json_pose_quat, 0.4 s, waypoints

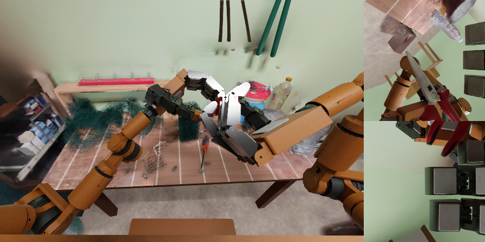R 399 -110 406, 83 39 40, 55 -66 -50, 16, tips -135 -53 130, -148 -103 118, -85 -98 113, -65 -123 101. L 424 -67 346, -69 -61 -39, 72 -60 -34, 74, tips -133 53 134, -167 136 128, -142 165 127, -114 188 115. Base. Head 0 43. Camera 84 2 627, 73 0 -68, 0 -100 0
{"right": {"position": [0.399, -0.110, 0.406], "rotation": [0.408, -0.548, 0.039, -0.730], "gripper": 0.016, "thumb": [-0.135, -0.053, 0.130], "index": [-0.148, -0.103, 0.118], "middle": [-0.085, -0.098, 0.113], "ring": [-0.065, -0.123, 0.101]}, "left": {"position": [0.424, -0.067, 0.346], "rotation": [0.092, 0.710, 0.436, -0.546], "gripper": 0.074, "thumb": [-0.133, 0.053, 0.134], "index": [-0.167, 0.136, 0.128], "middle": [-0.142, 0.165, 0.127], "ring": [-0.114, 0.188, 0.115]}, "base": [0.000, 0.000, 0.000], "head": [0.000, 0.750]}

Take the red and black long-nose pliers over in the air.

{"right": {"rotation": [0.407, -0.548, 0.040, -0.729], "gripper": 0.014, "thumb": [-0.136, -0.053, 0.130], "index": [-0.148, -0.104, 0.118], "middle": [-0.085, -0.097, 0.113]}, "left": {"position": [0.422, -0.069, 0.345], "rotation": [0.092, 0.709, 0.436, -0.547], "gripper": 0.067, "thumb": [-0.133, 0.054, 0.134], "index": [-0.161, 0.132, 0.129], "middle": [-0.136, 0.159, 0.128], "ring": [-0.109, 0.182, 0.117]}}
